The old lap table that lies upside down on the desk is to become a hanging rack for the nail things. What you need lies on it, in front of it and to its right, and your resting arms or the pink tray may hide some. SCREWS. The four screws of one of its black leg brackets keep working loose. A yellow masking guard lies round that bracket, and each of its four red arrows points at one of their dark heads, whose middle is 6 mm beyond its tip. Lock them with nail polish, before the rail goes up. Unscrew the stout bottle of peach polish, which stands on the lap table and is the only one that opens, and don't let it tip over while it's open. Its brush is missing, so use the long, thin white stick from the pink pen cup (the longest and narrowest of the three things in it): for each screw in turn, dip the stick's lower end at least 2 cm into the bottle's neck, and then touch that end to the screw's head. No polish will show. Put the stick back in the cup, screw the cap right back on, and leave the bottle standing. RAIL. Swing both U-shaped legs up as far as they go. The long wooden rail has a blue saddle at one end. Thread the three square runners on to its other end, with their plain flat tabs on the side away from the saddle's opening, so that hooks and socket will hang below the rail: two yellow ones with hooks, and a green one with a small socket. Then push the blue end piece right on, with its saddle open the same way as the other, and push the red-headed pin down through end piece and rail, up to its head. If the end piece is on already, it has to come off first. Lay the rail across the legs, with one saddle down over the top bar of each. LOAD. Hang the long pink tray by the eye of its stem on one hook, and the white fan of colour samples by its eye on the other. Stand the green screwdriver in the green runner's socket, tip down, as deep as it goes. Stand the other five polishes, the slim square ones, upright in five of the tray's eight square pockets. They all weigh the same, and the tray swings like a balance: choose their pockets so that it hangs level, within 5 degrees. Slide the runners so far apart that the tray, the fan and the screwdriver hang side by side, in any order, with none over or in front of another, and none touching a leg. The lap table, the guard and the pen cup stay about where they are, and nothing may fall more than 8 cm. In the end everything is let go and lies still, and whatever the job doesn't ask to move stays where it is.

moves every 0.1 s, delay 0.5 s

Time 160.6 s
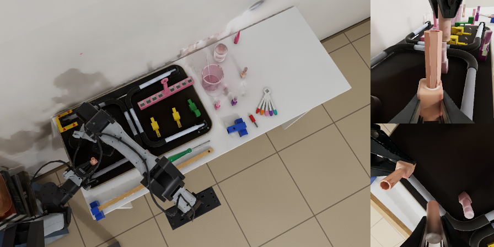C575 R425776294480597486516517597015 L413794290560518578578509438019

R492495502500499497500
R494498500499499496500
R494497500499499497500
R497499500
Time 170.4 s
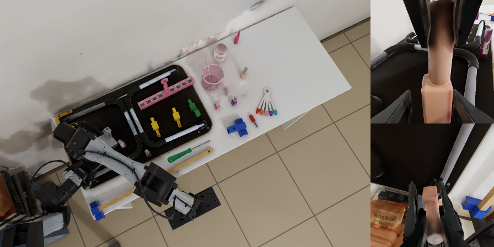C575 R414778286482598488572505431015 L412794290560519578577510438043

R494515503501501493500 L492486480502505500500
R490521505502500490500 L495484481501505500500
R488522507503501488500 L494483480500504500500
R492520507504501487500 L494485481499504499500
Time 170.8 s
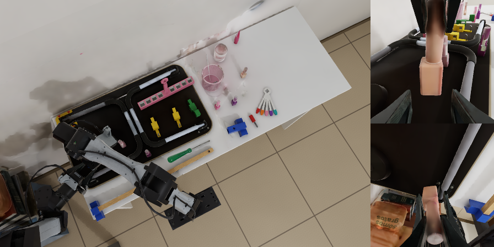C575 R414779288481598492572508431015 L406792283558519579580509440043

R495517506504502487500 L496490483498504499500
R500514505503502488500 L500499486496504499500
R502511504502502489500 L502502490497503499500
R505512502501502491500 L502503493498503499500
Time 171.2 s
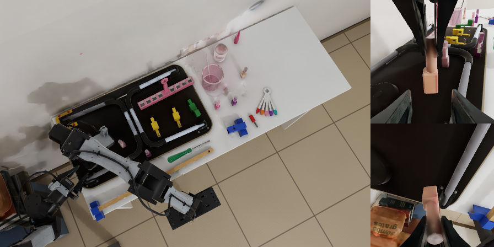C575 R410784290488599494573505432015 L403786280559517579579511439043

R506512500500502493500 L502502495
R507513499499501495500 L501501495
R507511498499501496500 L501500496
R506512498499501496500 L501500496
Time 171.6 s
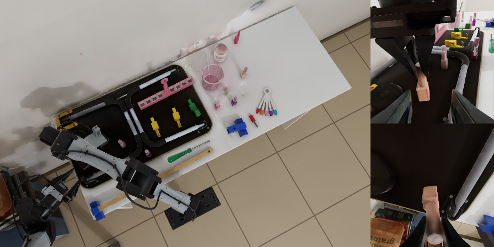C575 R406789292497600499573501432016 L401783277560518578578510438043

R504511500 L501500497
R502511500 L501499498
R503512500
R502509500
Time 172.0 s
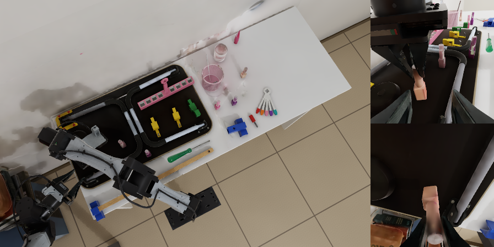C575 R407791292500600499573499431016 L402784276560518578577509437043

R502507500
R502505500
R503505499
R504505499
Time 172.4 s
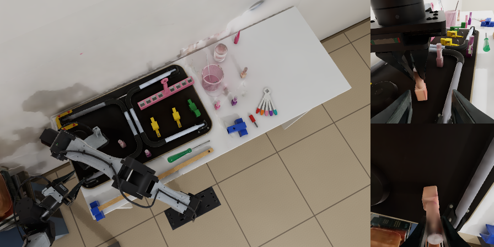C575 R408794292501600499573498431016 L402784275561518577577509436043

R504504499
R503504499
R503503499
R503503499
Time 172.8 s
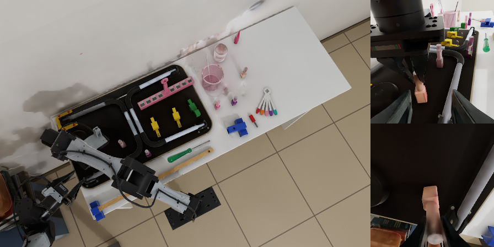C575 R407794292500600499573499431016 L402784275562518577577509436043

R503503499
R503502499
R502501499
hold
